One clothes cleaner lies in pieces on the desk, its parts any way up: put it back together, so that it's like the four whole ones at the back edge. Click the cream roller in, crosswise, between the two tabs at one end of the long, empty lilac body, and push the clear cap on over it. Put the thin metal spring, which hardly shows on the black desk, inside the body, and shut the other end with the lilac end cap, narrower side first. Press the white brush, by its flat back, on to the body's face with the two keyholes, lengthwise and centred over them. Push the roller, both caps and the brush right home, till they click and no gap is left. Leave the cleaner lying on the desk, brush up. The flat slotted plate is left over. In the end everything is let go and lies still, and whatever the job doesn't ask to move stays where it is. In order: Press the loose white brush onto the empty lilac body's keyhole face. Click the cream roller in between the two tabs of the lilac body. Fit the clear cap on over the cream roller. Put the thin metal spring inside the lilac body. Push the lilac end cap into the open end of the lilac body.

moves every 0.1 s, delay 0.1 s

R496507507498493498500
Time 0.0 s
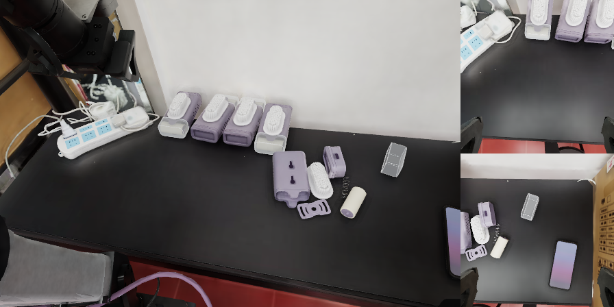C550 R583565325507588547599501483090 L447567347506589545599501485090

R492514514495486496500
R488520521493479494500
R488524523493476493500
R488523522494475492500
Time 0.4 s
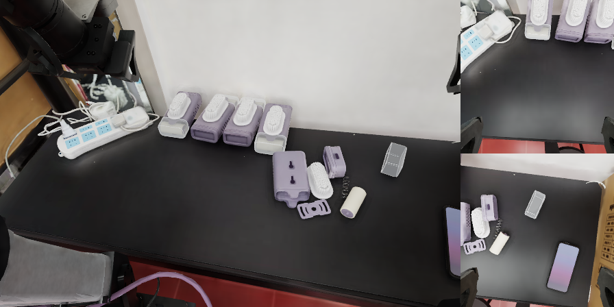C550 R580569328503590543600498496090 L447567347506589545599501485090

R487522521494475492500
R486522521495475492500
R485524520495475492500
R485524519495475493500
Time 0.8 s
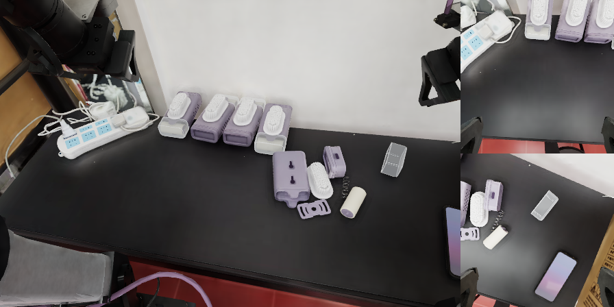C550 R575577335499593536597492524090 L447567347506589545599501485090

R484524518495474493500
R483525517495474493500
R482526515495474493500
R481527513494474493500
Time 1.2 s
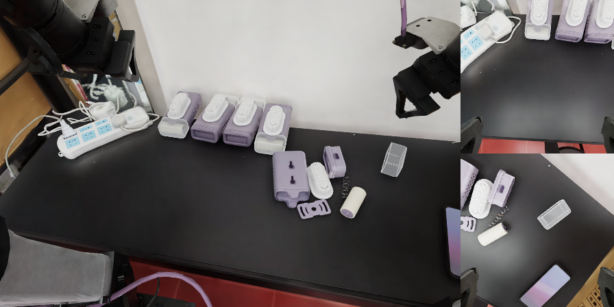C550 R571584339497595530589489545090 L447567347506589545599501485090

R481527512494474494500
R480528511494474494500
R480529509494474494500
R479529508494473495500
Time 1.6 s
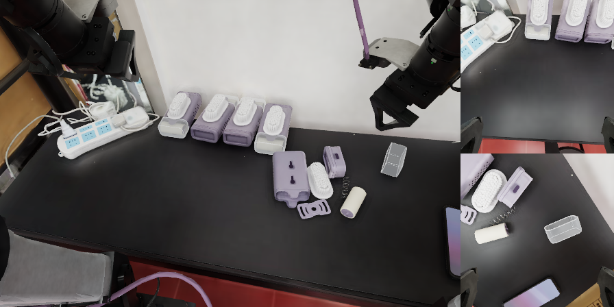C550 R564592343496597523574487566090 L447567347506589545599501485090

R478529506494473495500
R478530505494473495500
R478530503494473495500
R478530502494473495500
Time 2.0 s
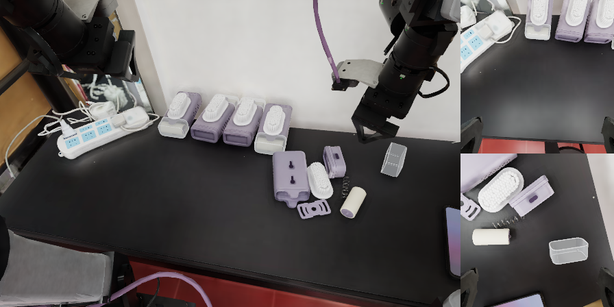C550 R558600346495599516553489584090 L447567347506589545599501485090

R478531500493474496500
R478531498493473496500
R478532497493473496500
R480530495493475496500
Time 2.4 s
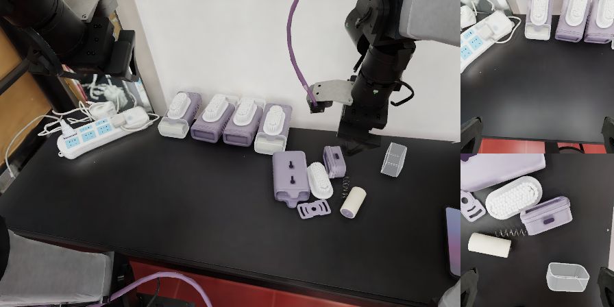C550 R551609347496599510530492595090 L447567347506589545599501485090

R482526494494477496500
R486522493494481497500
R492516493495487498500
R494514493495489498500
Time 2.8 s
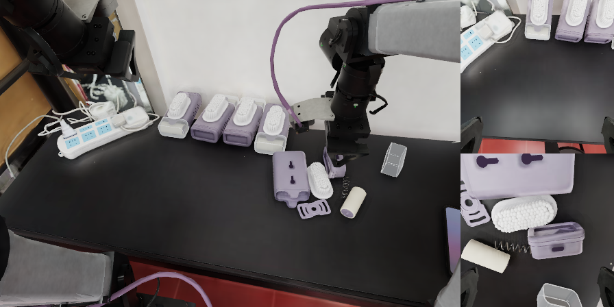C550 R545616347497600505509495599090 L447567347506589545599501485090

R494514492495490498500
R493515491495490498500
R493515491494490498500
R494514491494491498500
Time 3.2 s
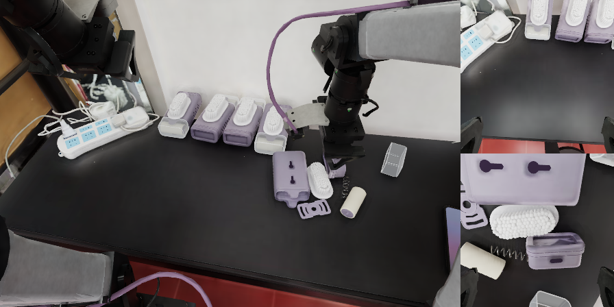C550 R543619347498600505499495600090 L447567347506589545599501485090

R495513491494491498500
R495512491495492499500
R496509492495494499500
R498508492496496499500
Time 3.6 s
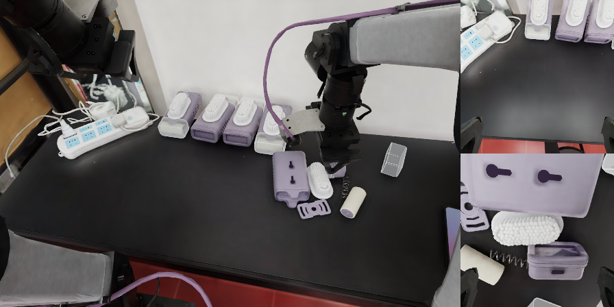C550 R541620347499600503494497600090 L447567347506589545599501485090

R499507492495497499500
R499506492496497499500
R499506491496498499500
R499506491496498499500
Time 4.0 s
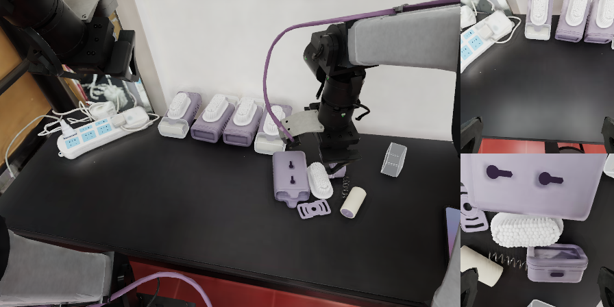C550 R541621347499600503492497600090 L447567347506589545599501485090

R500505492496498499500
R501504494496499499500
R501502495497499500500
R501500496
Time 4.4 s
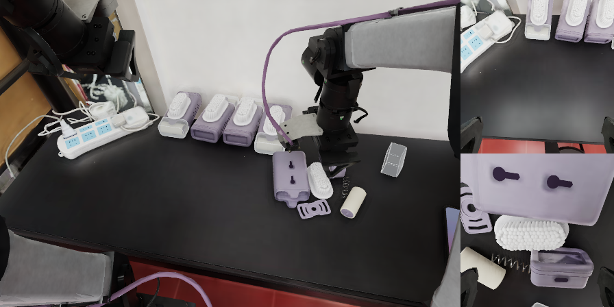C550 R541623346500600500490500600090 L447567347506589545599501485090

R501499498
R500499499
hold
hold
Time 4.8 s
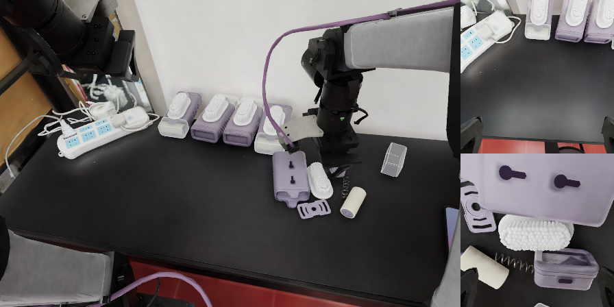C550 R541623345500600499489501599090 L447567347506589545599501485090

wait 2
R499511500501501500500
R499522499
R499522500
R498523504503502500500
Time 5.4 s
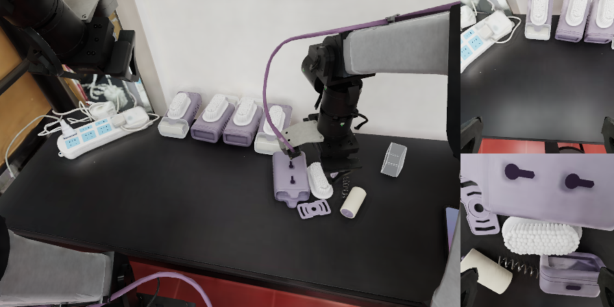C550 R542626343501600497489503599090 L447567347506589545599501485090

R498521508504502501500
R498521508503501501500
R498519508503501500500
R497515508503501500500
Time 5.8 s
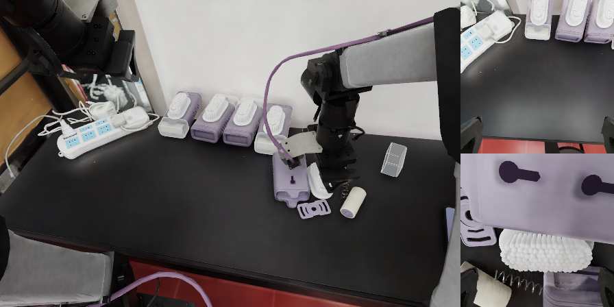C550 R542632343500600497489503599090 L447567347506589545599501485090

R498513506503502500500
R498512506503501500500
R498513505
R498513505
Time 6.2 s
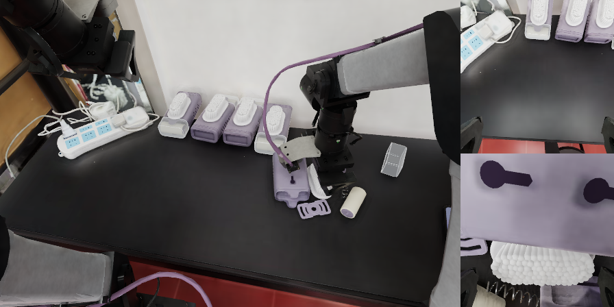C550 R541635343500600498489502599090 L447567347506589545599501485090

R498512505
R498508504
R499505504
R499504503
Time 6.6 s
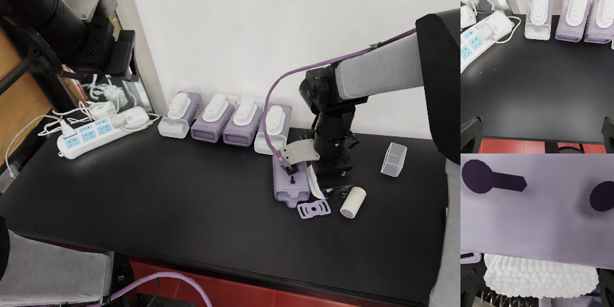C550 R541638344500600499489501599090 L447567347506589545599501485090

R499504503
R499504503
R499503503
R499502502
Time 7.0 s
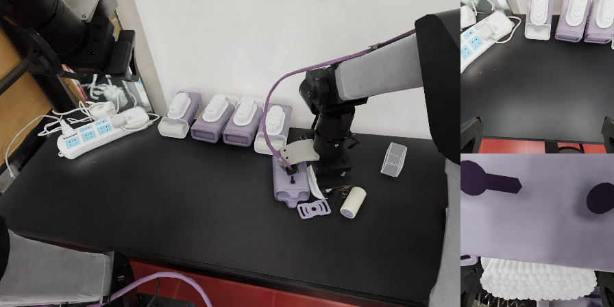C550 R541638344500600500489500599090 L447567347506589545599501485090

hold
hold
R501500500500501500460
R501500499499501500460
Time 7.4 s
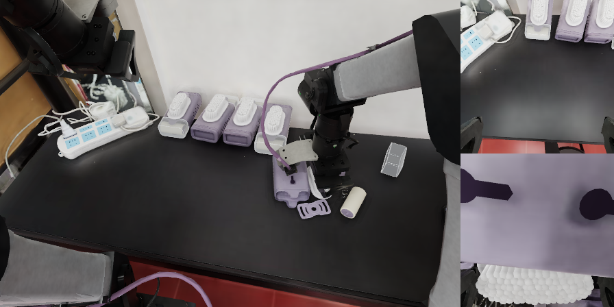C550 R541638345500600500490500600082 L447567347506589545599501485090

R501500499499500500460
R501500499499500500460
R501500499499500500460
hold
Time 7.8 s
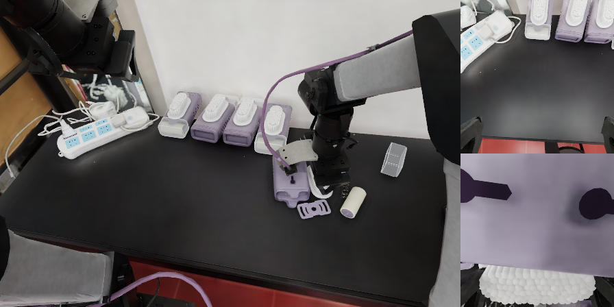C550 R541639345500600500490500600075 L447567347506589545599501485090

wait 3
R502498497500507500490
R504496495500514500490
R503490490499514500490
R500484486500511501490
R500469485500507501490
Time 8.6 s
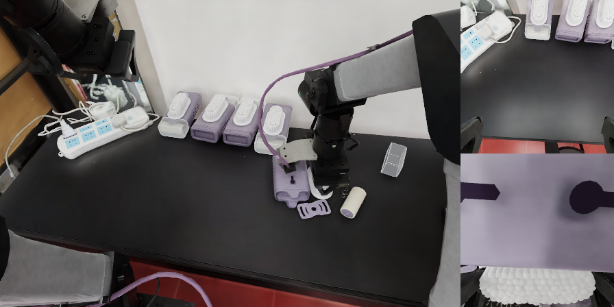C550 R541638344501600499499501600075 L447567347506589545599501485090

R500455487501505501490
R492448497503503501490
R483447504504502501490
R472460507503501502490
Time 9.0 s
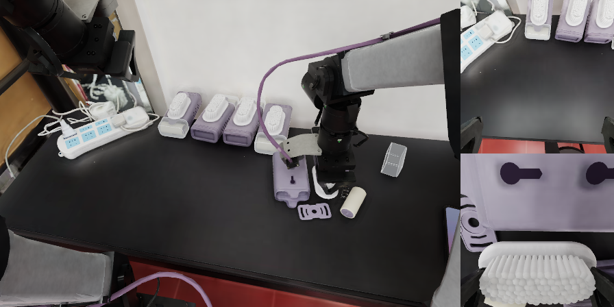C550 R541630340501600497504503600075 L447567347506589545599501485090

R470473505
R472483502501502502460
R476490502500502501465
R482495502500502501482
